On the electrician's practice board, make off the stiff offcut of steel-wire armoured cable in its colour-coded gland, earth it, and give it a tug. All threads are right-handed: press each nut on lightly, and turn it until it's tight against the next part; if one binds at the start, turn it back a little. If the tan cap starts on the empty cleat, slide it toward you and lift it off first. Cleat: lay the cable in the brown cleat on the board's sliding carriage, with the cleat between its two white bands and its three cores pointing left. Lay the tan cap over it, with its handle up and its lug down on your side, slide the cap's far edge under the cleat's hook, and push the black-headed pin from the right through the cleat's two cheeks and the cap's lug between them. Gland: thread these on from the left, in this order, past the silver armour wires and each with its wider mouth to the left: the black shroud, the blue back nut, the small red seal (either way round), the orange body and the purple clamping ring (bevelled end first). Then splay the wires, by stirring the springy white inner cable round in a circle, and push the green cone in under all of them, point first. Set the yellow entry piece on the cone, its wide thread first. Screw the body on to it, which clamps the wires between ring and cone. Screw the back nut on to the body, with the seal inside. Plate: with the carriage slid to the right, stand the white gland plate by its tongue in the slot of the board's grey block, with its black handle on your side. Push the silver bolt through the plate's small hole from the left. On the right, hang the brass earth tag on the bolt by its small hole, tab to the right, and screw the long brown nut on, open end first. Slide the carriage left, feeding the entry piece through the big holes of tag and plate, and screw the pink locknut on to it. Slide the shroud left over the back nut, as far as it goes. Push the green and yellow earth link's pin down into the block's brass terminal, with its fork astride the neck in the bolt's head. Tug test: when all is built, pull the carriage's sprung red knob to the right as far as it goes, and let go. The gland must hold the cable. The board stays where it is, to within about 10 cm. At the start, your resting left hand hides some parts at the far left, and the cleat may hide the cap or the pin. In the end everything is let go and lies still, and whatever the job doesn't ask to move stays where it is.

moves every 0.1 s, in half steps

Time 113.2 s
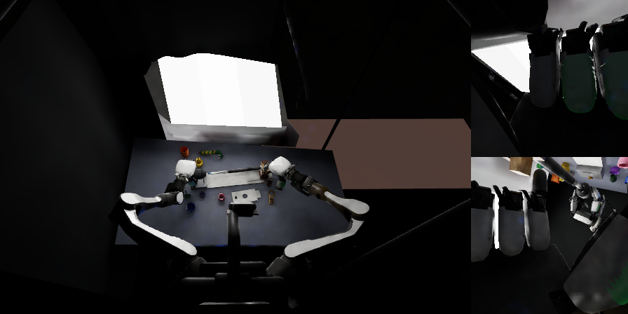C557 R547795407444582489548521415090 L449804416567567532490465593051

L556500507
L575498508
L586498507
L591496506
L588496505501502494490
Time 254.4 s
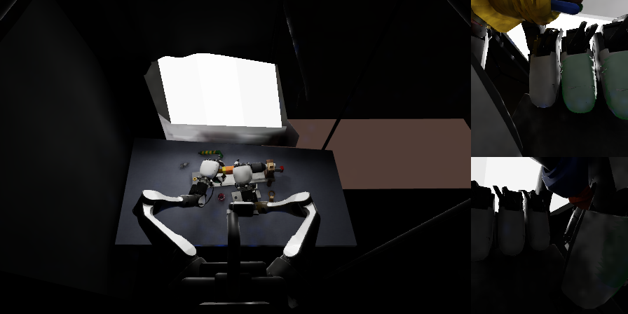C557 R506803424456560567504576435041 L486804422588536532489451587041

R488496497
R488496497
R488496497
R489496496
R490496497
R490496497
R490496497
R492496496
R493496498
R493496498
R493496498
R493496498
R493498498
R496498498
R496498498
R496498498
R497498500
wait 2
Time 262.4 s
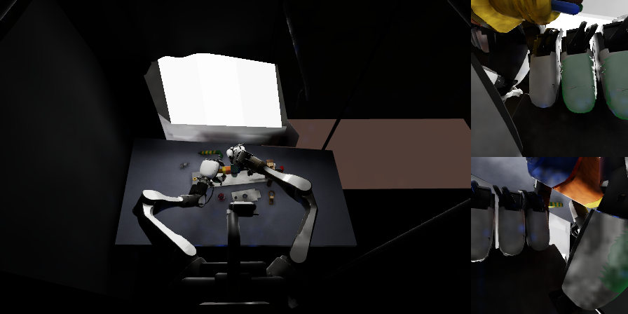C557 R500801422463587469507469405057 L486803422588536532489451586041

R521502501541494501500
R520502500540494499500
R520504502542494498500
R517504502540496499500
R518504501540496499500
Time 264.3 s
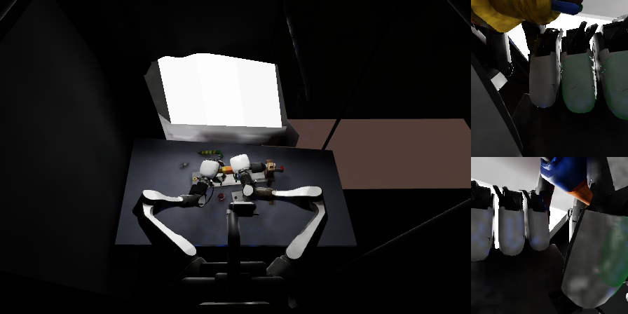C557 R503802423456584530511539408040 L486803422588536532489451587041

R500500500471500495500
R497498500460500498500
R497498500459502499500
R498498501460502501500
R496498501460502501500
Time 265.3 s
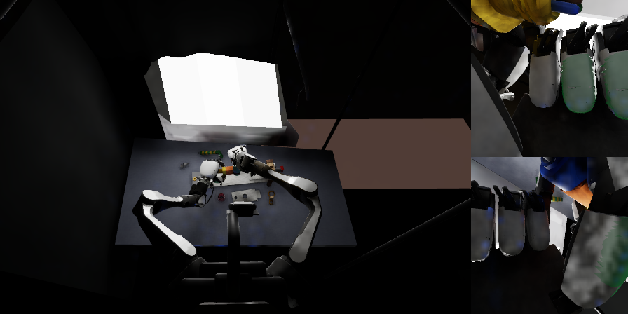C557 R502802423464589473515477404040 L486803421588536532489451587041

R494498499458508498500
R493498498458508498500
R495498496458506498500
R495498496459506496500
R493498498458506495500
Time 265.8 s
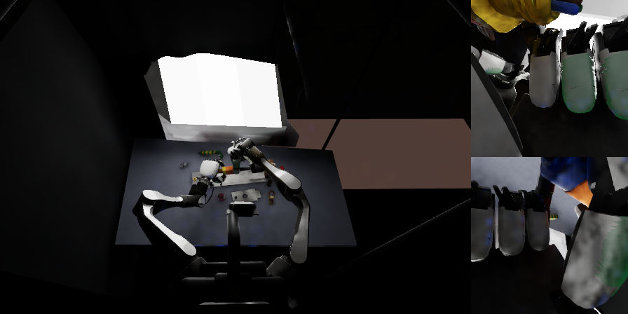C557 R502802424466579449512450414040 L486803421588536532489451587041

R494498495472504496500
R492496493486504498500
R495496494493502498500
R499496496
R501498494
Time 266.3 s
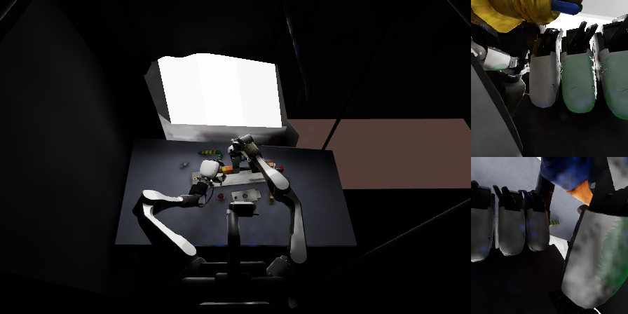C557 R502802424467574441509441420040 L486803422588536532489451586041

R501498494
R501498494
R502498496
R502498496
R502498496
R502498496
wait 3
L500498500
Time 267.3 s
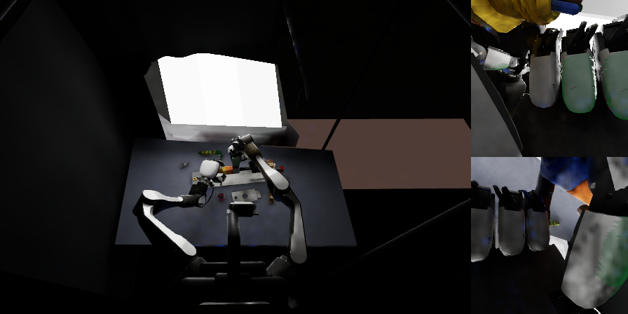C557 R502802424467574441509440420040 L486803422588536532489451586041

R500500497498502501532 L501498502499500498529
R499500498500500500532 L501500502500500500529
R499500498500500500523 L501500502500500500525
R496502508504500502513 L496500501500498500514
R496504511504500502508 L491502502500498500509
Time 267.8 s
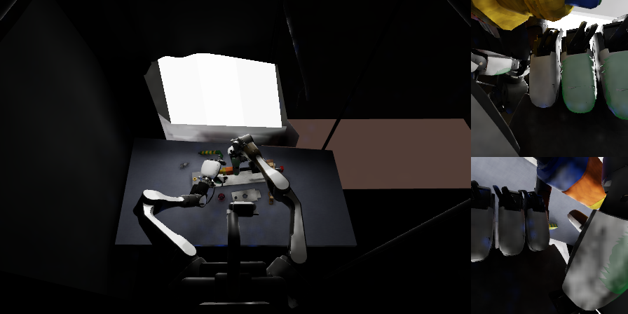C557 R502801422467572439509437422061 L488803421589535531489451587058

R497502510504500502505 L491502502500498500506
R501502507 L493502501501498502505
R498502504 L496502501500500503505
hold
R504462515514496492496 L469474476490492503496
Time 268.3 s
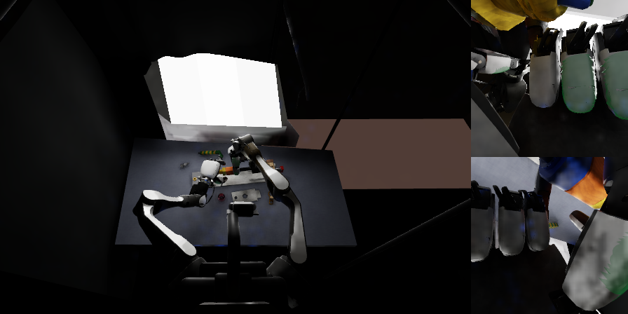C557 R503801423468573440508439421062 L487803421588536532488453587060

R506424528525490483500 L440448453481482508500
R507418502528486484491 L422444462479482509494
R511436471525490486493 L417452484484484505495
R525460445519486482495 L410468499485482507500
R529478460512490486500 L436480502492488506500
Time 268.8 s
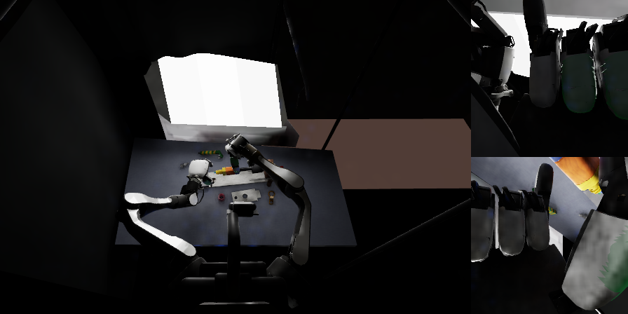C557 R503788419482587453508454412057 L470796415580547537478465591057

R527488459513492490491 L442488507491490505493
R522498450517494489491 L436496512486488505493
R524502433519490485494 L423500514483486508495
R518502448511490489500 L441494513491490505500
R516510449511492489492 L442498520491488505493
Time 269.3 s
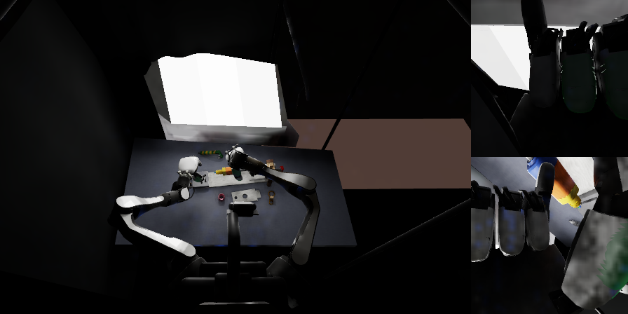C557 R506787408491593464510465407048 L457796417575554538472474592050

R518518448517494487492 L436508525488488507493
R520524434519490482494 L428512528485486507495
R512518450510490487500 L446506522491490505500
R512522453511492489494 L450510526490490503495
R513528455517494487494 L446518532486488505495
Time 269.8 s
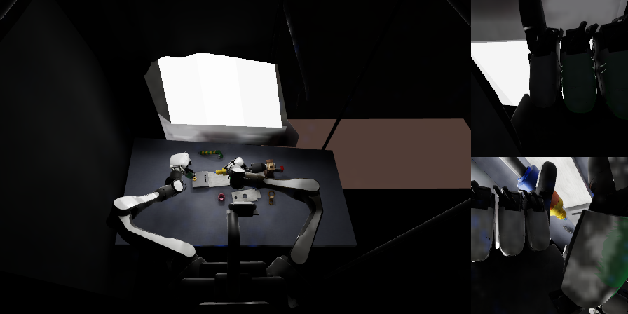C557 R509791398500597475511475404041 L445798421569561538465481592045

R515538441519490482495 L440524537484486505500
R509530453510492487500 L461514528490490503500
R505532458511492489500 L469522532490490503500
R504540459516492488500 L467532539485490504500
R505548451516490485500 L466538544485488504500
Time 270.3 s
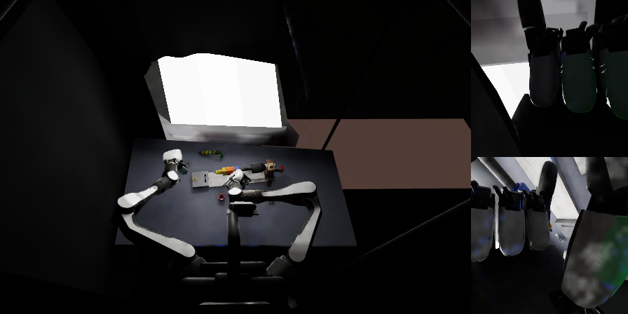C557 R512799388512599490513488402037 L432804428561570537457491590042

R501540456509492488500 L477526536491490502500
R498532468508492491500 L491526530493492501500
R498528478511494491500 L498528527491494502500
R498530478509494493500 L504530528493496501500
R497528477505496494500 L504524525494496499500
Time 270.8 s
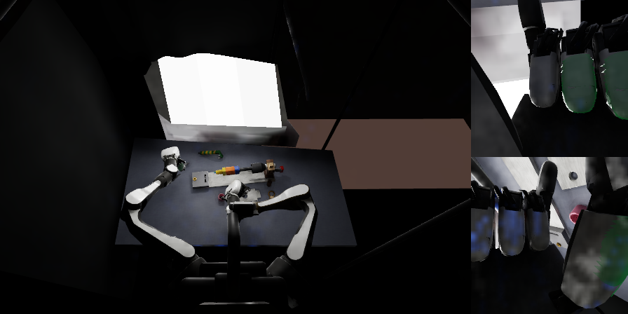C557 R513808381521598499517495402037 L426811436556575536449496586042

R497520482506496495500 L505520519494498499500
R497514490505498496500 L505516516494498499500
R497514490503498498500 L505514514497498500500
R498514491503498498500 L505512514497498500500
R500514490505498496500 L504514512496498501500
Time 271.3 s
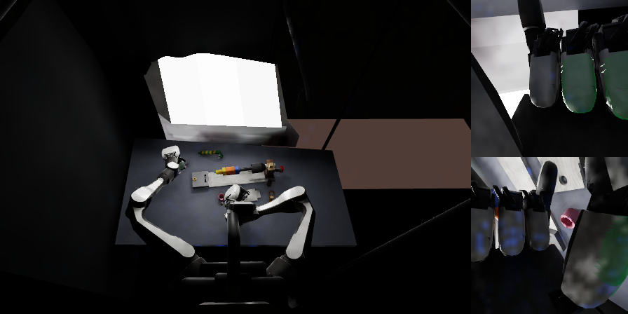C557 R512811378523597503520499402037 L425814439554577535447499585042

R500512490505498496500 L503512513
R498508494 L505508509
R499504498 L505504504
L506502501
L504500502
L504500502
L503502500
L504502499
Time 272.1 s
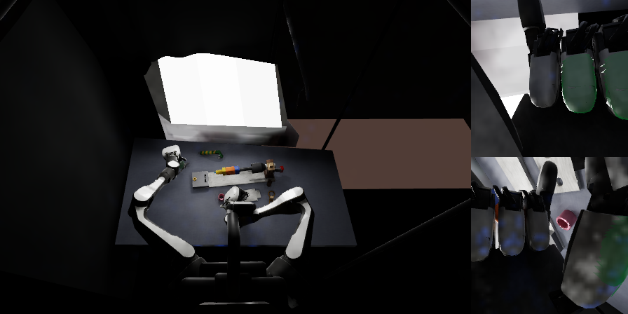C557 R512813377524597505520500402037 L425815440554577534447499585042

hold
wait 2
R500512500 L500512500
R501520502 L500522500
R500524500 L500528497
R500516500 L500520497
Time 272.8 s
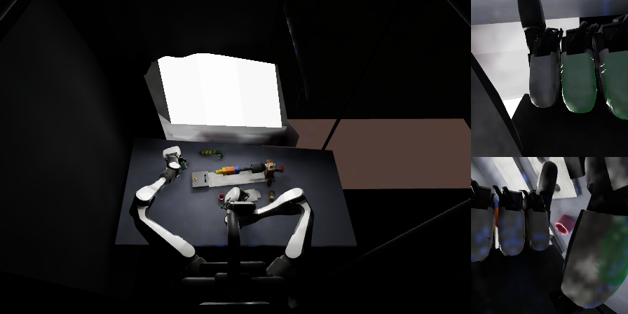C557 R513816377525597505519500402037 L426818440555576535447500585042

R497512500 L502516499
R498514501 L500516500
R498516501 L499518498
R499518498 L499518498
R499516498 L499518498
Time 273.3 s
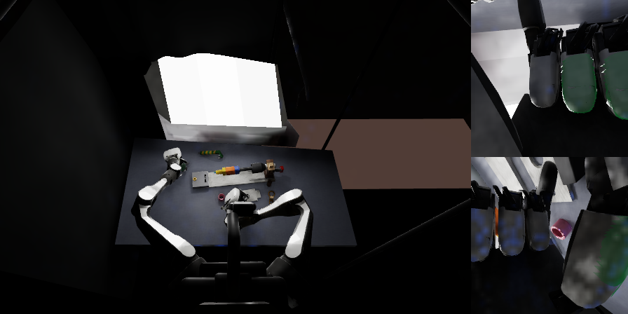C557 R513819377525597505519500402037 L426822440555576535447500585042

R499510498 L499512498
R500504500500500500465 L499508498498500501460
R497500500500500500465 L500502500498498501460
R498500501500500500478 L500502500500498500474
R497500500500500500489 L503500500500500500486
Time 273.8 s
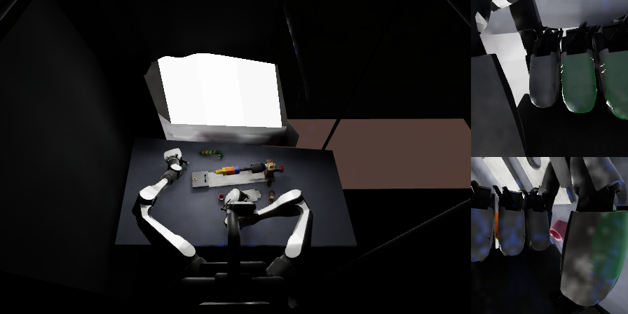C557 R513820377525597505519500402015 L426823440554576535446500584018

R497500500500500500489 L502500499500500500486
R500500500500500500489 L500500500500500500486
hold
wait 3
R498470497497500510490 L500470500
R495440496496500521490 L500440500
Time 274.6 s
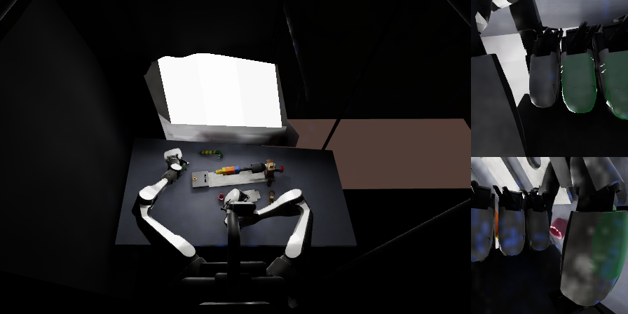C557 R512819376524597504519499402015 L426823440553578533447500585018

R493422485496500534490 L500446503
R498420478498502540490 L492466506
R493424478495504539490 L490490503
R484426482495504539490 L496496501
R466430496496504541490
